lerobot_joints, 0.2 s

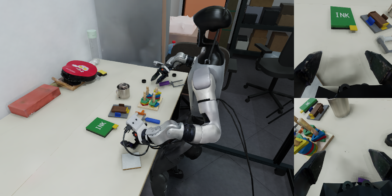R joints -9 -45 -4 -10 36 49 46, 289 -175 54, 50 66 -57, 62 -73 -30, 83. L joints 20 41 34 -17 -31 38 -40, 248 298 48, 82 -26 -51, -24 -97 10, 83. Camera -16 792 627, 28 -77 -57, -94 -35 0
{"right_j1.pos": -8.7, "right_j2.pos": -45.4, "right_j3.pos": -3.9, "right_j4.pos": -9.6, "right_j5.pos": 35.7, "right_j6.pos": 49.4, "right_j7.pos": 46.0, "right_grip.pos": 100, "left_j1.pos": 20.3, "left_j2.pos": 40.6, "left_j3.pos": 33.7, "left_j4.pos": -16.6, "left_j5.pos": -30.8, "left_j6.pos": 38.4, "left_j7.pos": -39.6, "left_grip.pos": 100}

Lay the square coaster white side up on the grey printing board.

{"right_j1.pos": -8.7, "right_j2.pos": -45.4, "right_j3.pos": -3.9, "right_j4.pos": -9.6, "right_j5.pos": 35.7, "right_j6.pos": 49.4, "right_j7.pos": 46.0, "right_grip.pos": 100, "left_j1.pos": 28.0, "left_j2.pos": 32.8, "left_j3.pos": 42.8, "left_j4.pos": -25.7, "left_j5.pos": -34.5, "left_j6.pos": 42.3, "left_j7.pos": -33.4, "left_grip.pos": 100}
